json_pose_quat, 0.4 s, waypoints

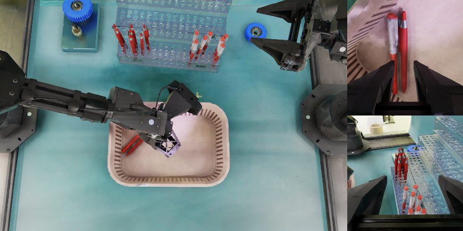R 144 -181 269, 27 96 -12, 96 -27 0, 63. L -44 53 52, 8 11 -99, -68 -72 -14, 21. Camera -161 6 793, 21 -2 -98, 0 -100 2
{"right": {"position": [0.144, -0.181, 0.269], "rotation": [0.400, -0.596, -0.454, -0.529], "gripper": 0.063}, "left": {"position": [-0.044, 0.053, 0.052], "rotation": [0.069, -0.927, 0.369, -0.018], "gripper": 0.021}}

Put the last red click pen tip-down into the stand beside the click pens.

{"right": {"rotation": [0.401, -0.595, -0.454, -0.528], "gripper": 0.064}, "left": {"position": [-0.044, 0.057, 0.031], "rotation": [0.071, -0.926, 0.371, -0.016], "gripper": 0.020}}
